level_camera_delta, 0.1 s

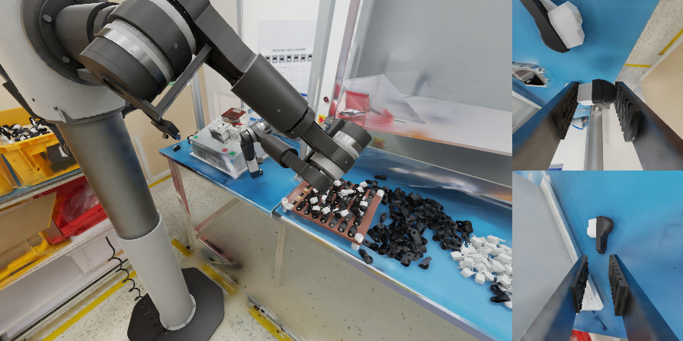R -16 572 837, 7 83 55, 31 50 -81, 21. L -479 568 1174, 28 85 45, -85 0 53, 36. Camera 629, 0 57 82, 100 0 0

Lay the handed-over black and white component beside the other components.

R506515511500501500499 L506516504499500500464
